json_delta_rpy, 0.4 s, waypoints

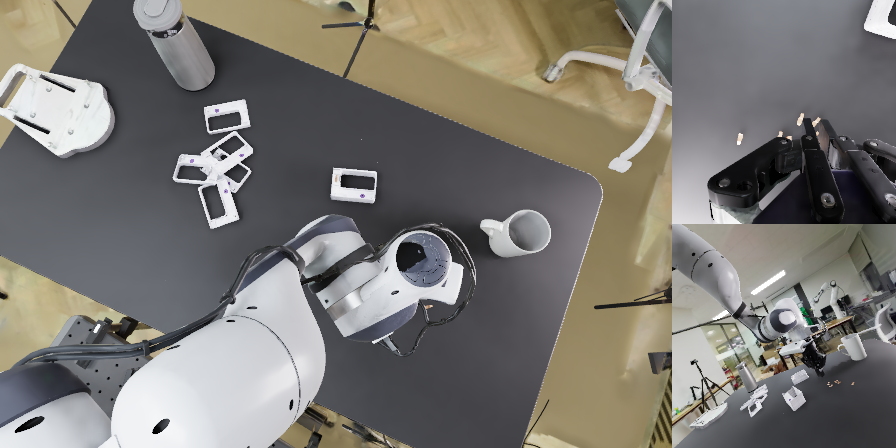R 516 -229 76, 2 -1 -100, 54 84 0, 12. Camera 400 -163 964, 18 9 -98, 47 -88 0

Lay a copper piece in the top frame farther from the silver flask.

{"arm": {"position": {"x": 11.8, "y": -16.1, "z": -37.6}, "rotation": {"roll": 0.7, "pitch": 0.8, "yaw": -12.5}, "grip": 0.15}}
